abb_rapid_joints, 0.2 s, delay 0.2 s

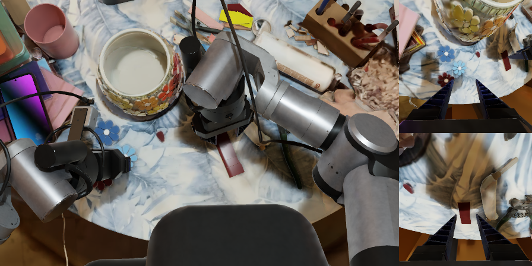R joints -61 -19 54 -73 -62 100 -50, 306 -57 41, -20 -5 -98, 33 -95 -2, 49. L joints -5 49 -17 -138 48 87 44, 256 172 97, 24 -28 -93, -7 -96 27, 56. Camera 145 3 1107, 16 0 -99, -2 -100 0
T_ROB_R: MoveAbsJ [-61.5,-19.5,53.9,-73.3,-61.7,99.7,-50.2], vmax, fine, tool0;
T_ROB_R: g_MoveTo 49.1;
T_ROB_L: MoveAbsJ [-4.7,49.2,-17.4,-138.4,47.7,86.6,43.9], vmax, fine, tool0;
T_ROB_L: g_MoveTo 56.4;

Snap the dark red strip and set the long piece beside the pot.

T_ROB_R: MoveAbsJ [-67.7,-16.8,60.2,-62.8,-69.2,97.1,-50.8], vmax, fine, tool0;
T_ROB_R: g_MoveTo 54.3;
T_ROB_L: g_MoveTo 56.1;
